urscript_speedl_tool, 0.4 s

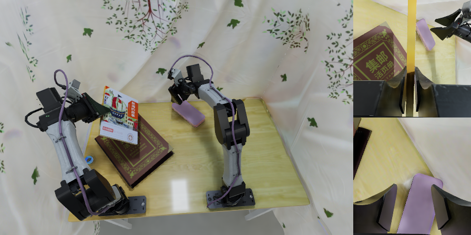R -28 773 662, -69 59 42, 51 -1 86, 59. L -303 618 463, 39 49 78, 77 -64 1, 11. Camera 908, -2 83 56, 100 3 0

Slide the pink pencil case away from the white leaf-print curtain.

speedl(in_tool([0.030, -0.040, 0.111, 0.37, -0.64, -1.40]), a=5) # right
rq_move(79) # right
speedl(in_tool([0.000, 0.000, 0.001, 0.00, 0.01, 0.00]), a=5) # left
rq_move(255) # left
